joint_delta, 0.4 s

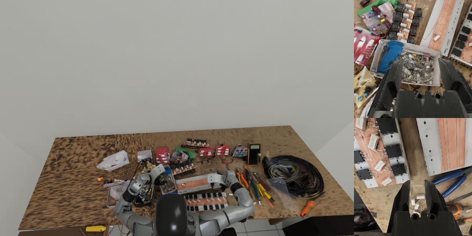R joints -43 -81 62 5 15 16 63, 240 -292 70, 1 8 -100, 99 -16 0, 22. L joints -41 53 -18 -27 -46 75 -35, 286 65 155, 34 -65 -67, -88 -48 2, 54. Camera -129 -13 1134, 68 -2 -74, -5 -100 -2

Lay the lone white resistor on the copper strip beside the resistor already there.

R572486458607450366512501 L500500500500500500500501
